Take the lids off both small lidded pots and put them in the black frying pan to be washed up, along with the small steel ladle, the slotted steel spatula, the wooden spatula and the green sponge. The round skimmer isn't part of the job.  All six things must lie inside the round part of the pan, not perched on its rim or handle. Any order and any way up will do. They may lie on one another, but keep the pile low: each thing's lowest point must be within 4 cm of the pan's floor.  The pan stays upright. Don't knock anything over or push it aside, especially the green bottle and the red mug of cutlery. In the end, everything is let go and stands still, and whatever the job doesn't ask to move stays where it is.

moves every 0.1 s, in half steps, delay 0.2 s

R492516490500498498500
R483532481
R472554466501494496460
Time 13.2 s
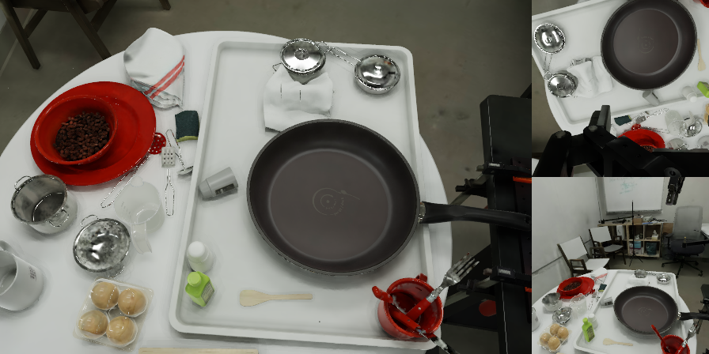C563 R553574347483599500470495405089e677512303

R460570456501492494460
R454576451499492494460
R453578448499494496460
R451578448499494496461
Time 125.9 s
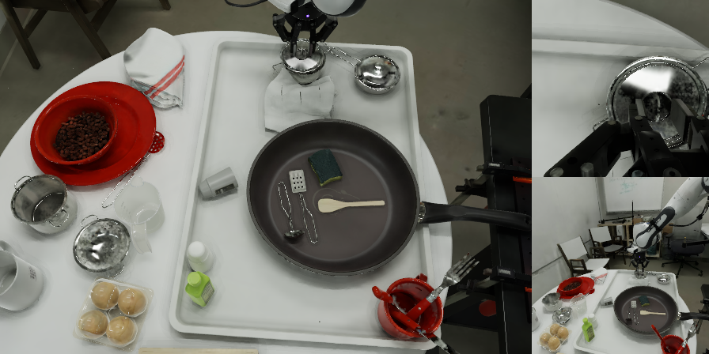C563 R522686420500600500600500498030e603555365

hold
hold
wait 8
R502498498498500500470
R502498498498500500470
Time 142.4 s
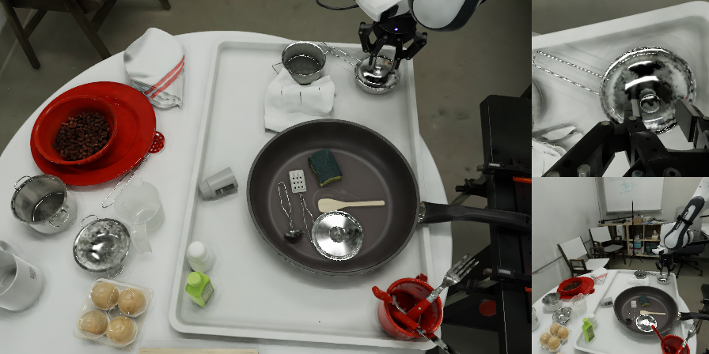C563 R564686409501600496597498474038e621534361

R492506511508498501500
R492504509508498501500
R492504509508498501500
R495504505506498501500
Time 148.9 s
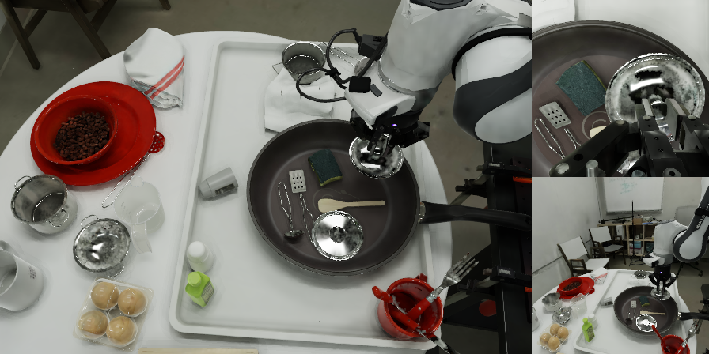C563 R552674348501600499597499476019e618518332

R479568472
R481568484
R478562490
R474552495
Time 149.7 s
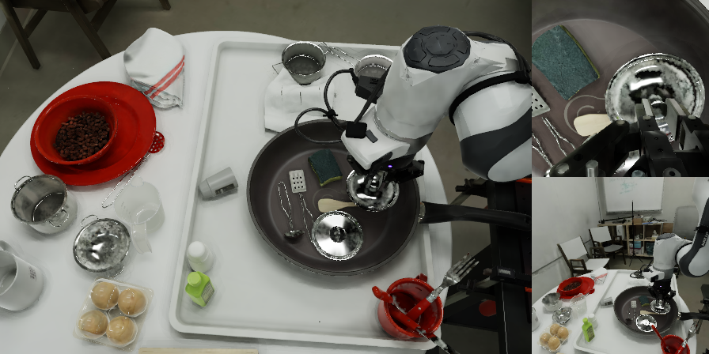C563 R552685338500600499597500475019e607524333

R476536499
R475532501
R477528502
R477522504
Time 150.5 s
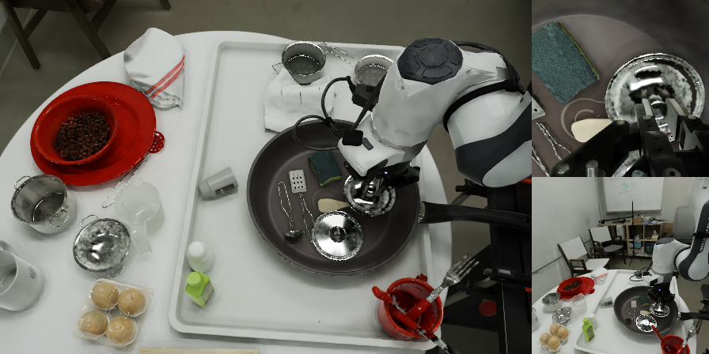C563 R551689338500600499597500475019e604527334

R487512502
R494508501
hold
hold
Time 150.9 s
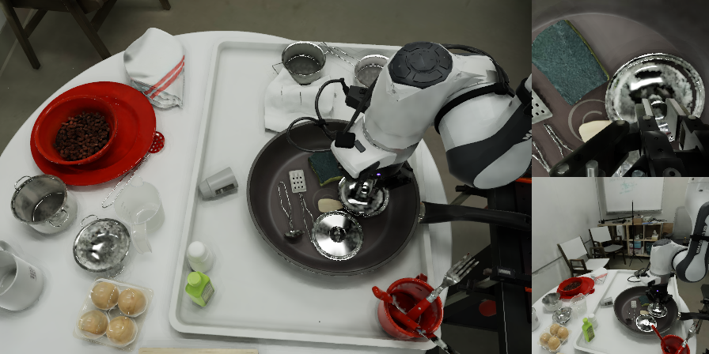C563 R548691338500600499597500475019e602529334

R502496500
R502496500
R502496500
R502496500
R502496500
R502496500
R502496500
R502496500
R502496500
R502496500
R502496500
R502496500
R504496499
R504496499
R504498499
R504498499
R504500499
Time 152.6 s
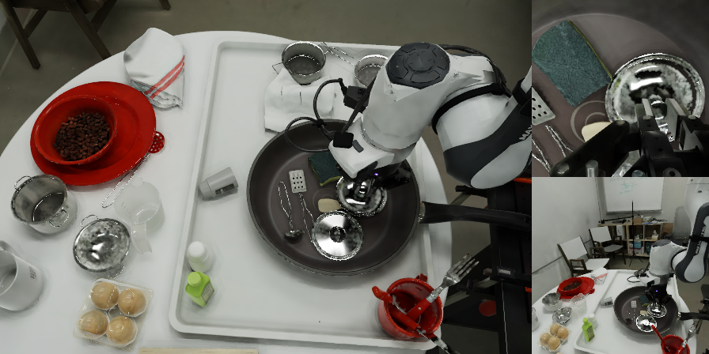C563 R548691338500600500597500475019e601529334

hold
hold
R500500500500500500517
R500500500500500500517
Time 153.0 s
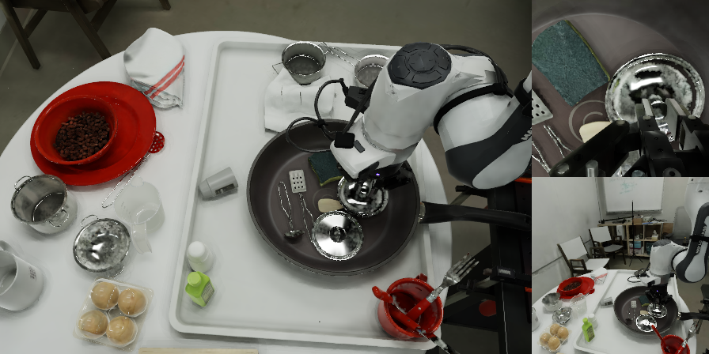C563 R548691338500600500597500475019e601529334

R500500500500500500517
R500500500500500500509
hold
hold
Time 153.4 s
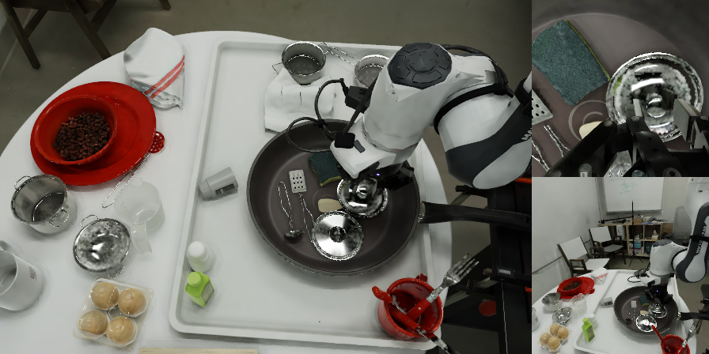C563 R548691338500600500597500475035e602529334

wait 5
R500478500
R500456500
R500416500500500498540
R506382501501500496540
R509356504501500496540
R513344505501498496540
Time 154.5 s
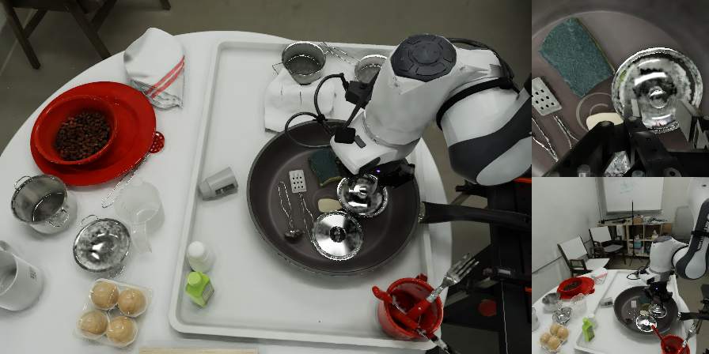C563 R547686338499600499597501475043e606525333

R520364502501498496532
R522386500501496496524
R521430496501496496515
R515464495498496498506
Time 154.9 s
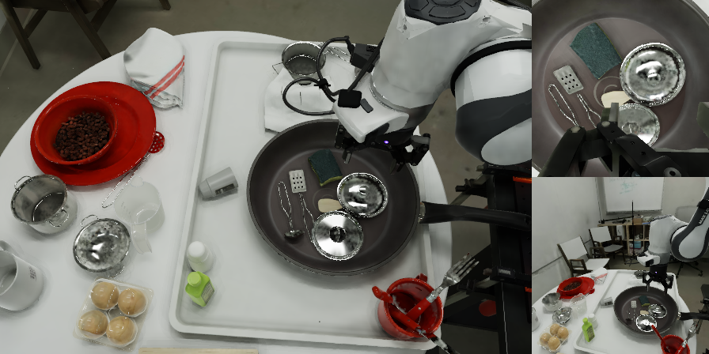C563 R546665339499600500596501474078e620515325

R512488492
R508498491494498497500
R503500493494498497500
R499498494494498499500
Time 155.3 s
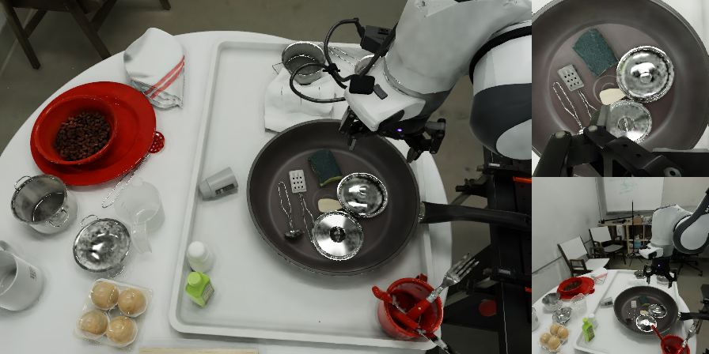C563 R548659339499600503597502475089e627511318

R497498493
R495496495
R496496497
R494496499
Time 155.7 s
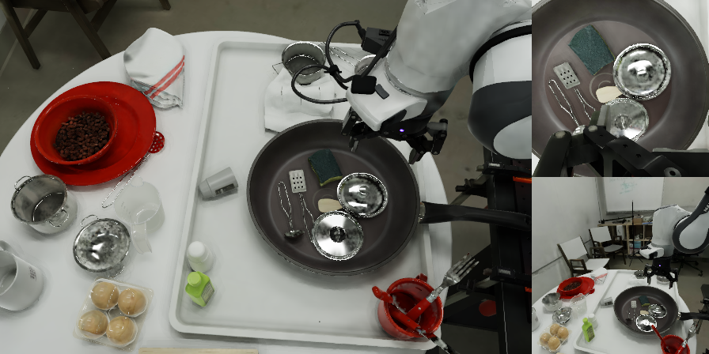C563 R549659338499600500597501475089e627511318

R496496501
R495498503
hold
hold
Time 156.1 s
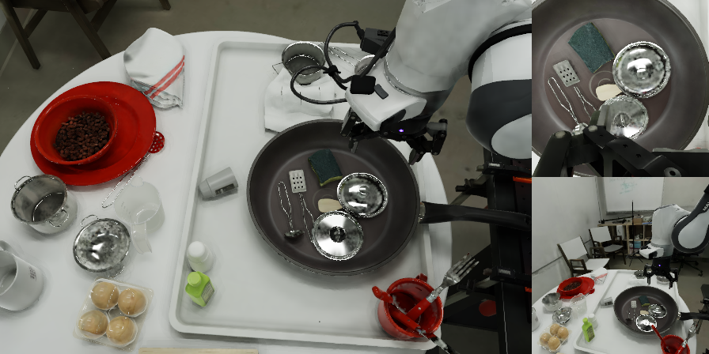C563 R548659338500600500597500476089e627511318

hold
hold
hold
hold
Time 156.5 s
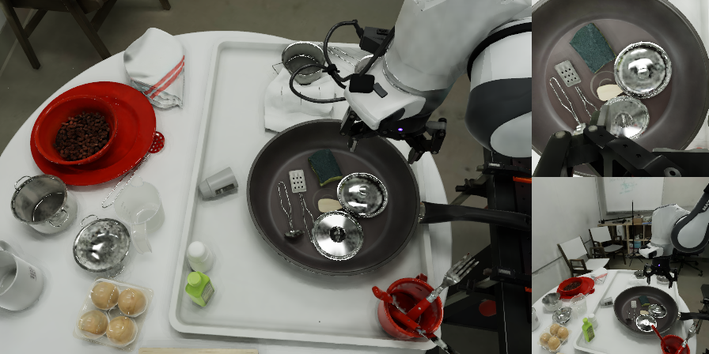C563 R548659338500600500597500475089e627511318

hold
hold
hold
hold
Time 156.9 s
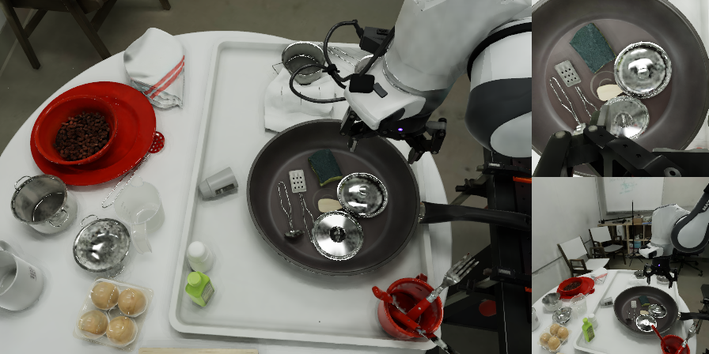C563 R548659338500600500597500475089e627511318

hold
hold
hold
hold
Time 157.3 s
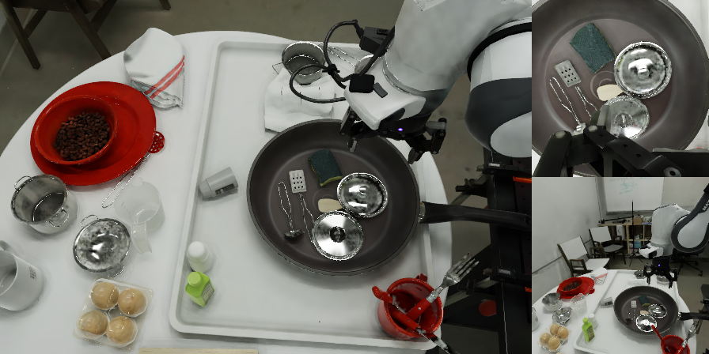C563 R548659338500600500597500475089e627511318

done
